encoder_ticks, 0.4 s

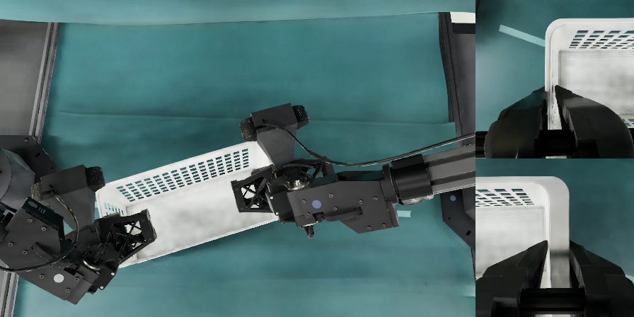R joints 10 14 12 -27 64 94, 14 -47 118, 40 12 -91, 30 -96 1, 17. L joints -31 -1 31 17 79 -146, -78 222 119, 41 13 -90, 33 -94 1, 4. Camera -164 5 810, 29 2 -96, 2 -100 -1
2161,2203,2184,1740,2778,3121,17,1695,2042,2405,2237,2952,385,4

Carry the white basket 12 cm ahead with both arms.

2150,2170,2139,1753,2835,3066,0,1708,1996,2372,2237,3029,427,0
